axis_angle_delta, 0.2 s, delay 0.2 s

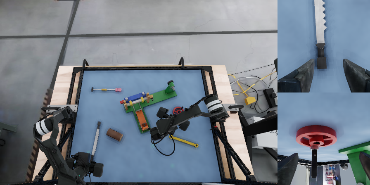R 8 -202 53, 63 -35 -69, 50 87 1, 79. L -264 285 59, 41 -10 -91, -17 -98 3, 36. Camera -301 10 1031, 42 1 -91, 0 -100 -1

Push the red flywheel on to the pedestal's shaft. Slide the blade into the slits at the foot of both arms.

right position: -0.3 -0.6 -0.3; rotation: 0.12 0.32 -0.94 1.9; gripper: 8.0
left position: -0.7 0.4 -0.1; rotation: 0.33 0.40 0.85 2.1; gripper: 3.6
